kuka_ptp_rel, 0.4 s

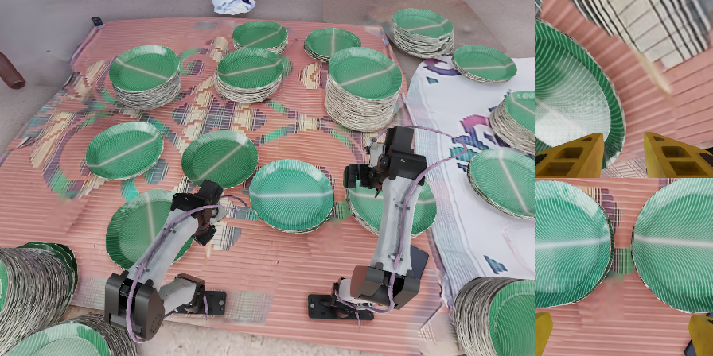R joints -14 79 97 -82 -7 -10, 285 -279 299, 46 1 -89, -3 -100 -2, 94. L joints -16 63 52 -73 -15 22, 181 221 132, 16 22 -96, -58 -77 -27, 27. Camera -185 -5 982, 57 2 -82, 3 -100 0

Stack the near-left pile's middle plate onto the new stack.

R: GRIP(94.4)
L: PTP_REL {A1 8.50, A2 -5.09, A3 -5.81, A4 2.34, A5 0.66, A6 5.93}
L: GRIP(28.5)
